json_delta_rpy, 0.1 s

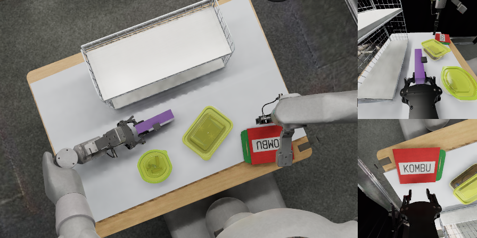R 267 -217 52, -1 1 -100, 26 96 1, 51. L 396 164 68, 5 -89 -46, -100 -5 0, 28. Camera 285 88 1378, 7 -3 -100, -38 -92 0

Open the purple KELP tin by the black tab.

{"right": {"grip": 0.71}, "left": {"grip": 0.00}}
